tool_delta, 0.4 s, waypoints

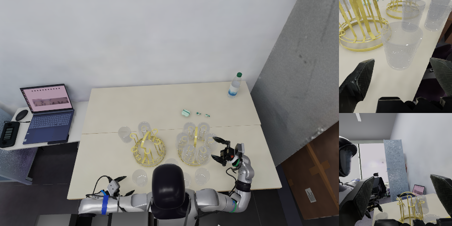R 174 795 341, -83 -51 20, 18 9 98, 82. L -244 1042 243, 75 37 54, 59 -1 -81, 81. Camera 1128, -2 83 55, 100 3 0

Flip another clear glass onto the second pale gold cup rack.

R487503478492520504500 L496501572500500500501
